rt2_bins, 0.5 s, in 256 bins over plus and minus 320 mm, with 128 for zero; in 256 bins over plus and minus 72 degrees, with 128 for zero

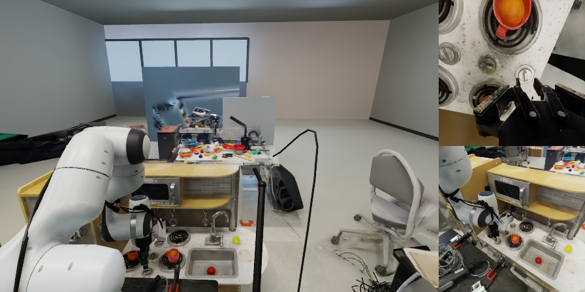R 488 73 56, -2 0 -100, -94 -33 2, 34. Camera -281 -329 884, 95 7 -30, 8 -100 0

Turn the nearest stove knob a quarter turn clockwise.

0 128 128 125 128 128 127 156
